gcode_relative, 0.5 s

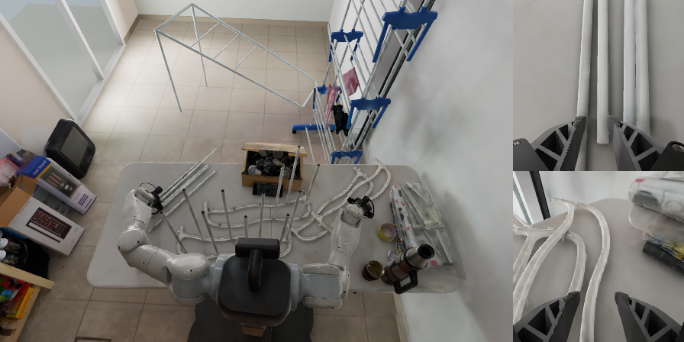R 518 -553 75, 62 -56 -55, -67 -74 0, 36. L 493 560 33, 47 1 -88, -55 -78 -30, 21. Camera -193 -2 1379, 56 2 -83, 6 -100 1

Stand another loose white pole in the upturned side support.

T1 G91 G1 X0.0 Y0.0 Z0.0 A0.0 B0.0 C0.0 S35.9
T2 G91 G1 X0.0 Y0.0 Z-16.6 A0.0 B0.0 C0.0 S22.0
